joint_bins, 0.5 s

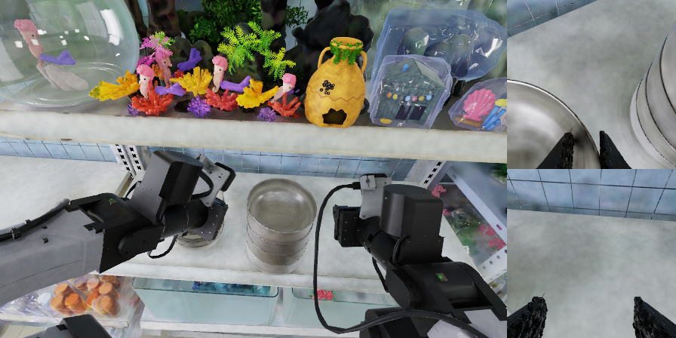R joints 2 22 16 -24 2 1, 237 -229 132, 86 -1 -51, -1 -100 0, 58. L joints -38 60 32 -12 -3 -1, 255 42 131, 63 -43 -65, -58 -82 -2, 20. Camera -83 -4 555, 73 -5 -68, -5 -100 2

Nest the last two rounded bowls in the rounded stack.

128 128 128 128 128 128 159 128 128 128 127 128 128 0
